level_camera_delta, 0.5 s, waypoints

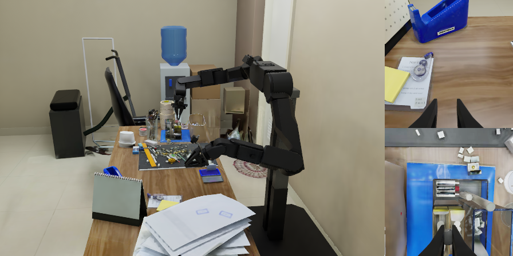R -89 695 2088, -7 93 -37, -99 -11 -8, 8. L -23 689 1410, -86 50 -5, -6 -1 100, 20. Camera 824, 0 34 94, 100 0 0

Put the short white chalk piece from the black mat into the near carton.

R502508500502498498495 L500500500500500500500
